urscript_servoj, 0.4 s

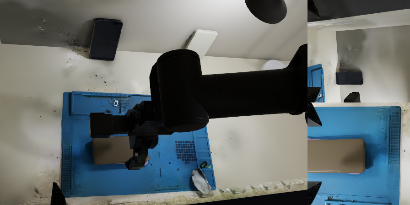R joints -88 -16 106 -101 -76 72 4, 361 -18 77, 0 1 -100, 100 -2 0, 92. L joints 71 9 6 -148 8 -3 -4, 272 224 238, 96 -14 -23, -14 -99 0, 108. Camera 160 199 846, 36 -35 -87, -13 -94 32
servoj([-1.5332, -0.2833, 1.8521, -1.7569, -1.3237, 1.2633, 0.0739]) # right
rq_move(39) # right
servoj([1.2447, 0.1584, 0.1107, -2.5891, 0.1377, -0.0576, -0.0703]) # left
rq_move(0) # left

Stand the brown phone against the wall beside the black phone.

servoj([-1.5415, -0.2686, 1.8669, -1.7480, -1.3523, 1.2515, 0.0533]) # right
